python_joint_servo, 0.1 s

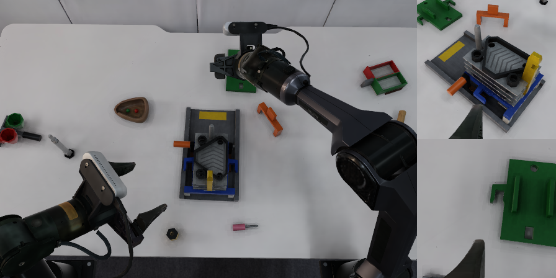R joints 32 117 -89 -33 36 51, 479 -85 169, 58 7 -81, 6 -100 -4, 89. L joints -49 40 -23 -9 22 10, 152 117 259, 50 -65 -57, -78 -62 3, 93. Camera -1 1 858, 38 0 -92, -1 -100 0
right.servo_j([0.565, 2.045, -1.560, -0.567, 0.627, 0.886])
right.gripper.move(0.089)
left.servo_j([-0.851, 0.706, -0.400, -0.158, 0.382, 0.166])
left.gripper.move(0.093)

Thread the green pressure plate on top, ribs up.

right.servo_j([0.537, 2.154, -1.663, -0.596, 0.658, 0.935])
right.gripper.move(0.088)
left.servo_j([-0.851, 0.715, -0.407, -0.153, 0.392, 0.166])
